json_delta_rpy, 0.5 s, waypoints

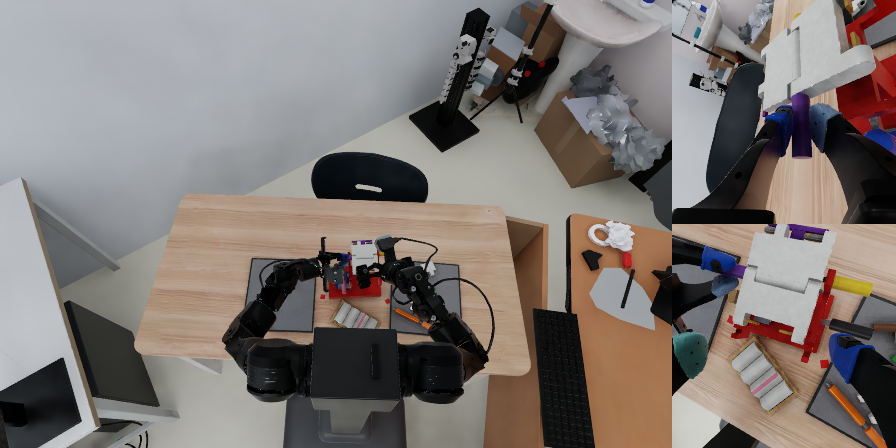R 307 -65 209, 46 38 -80, 34 -91 -23, 87. L 353 19 159, 42 -83 -37, -70 -4 -72, 13. Camera -111 17 1246, 47 2 -88, 2 -100 -2

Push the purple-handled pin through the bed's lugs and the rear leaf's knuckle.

{"right": {"position": {"x": 0.0, "y": -0.3, "z": -0.4}, "rotation": {"roll": -0.1, "pitch": 0.1, "yaw": -0.1}, "grip": 0.92}, "left": {"position": {"x": -1.6, "y": -3.0, "z": -1.3}, "rotation": {"roll": 0.2, "pitch": 0.2, "yaw": -0.7}, "grip": 0.25}}
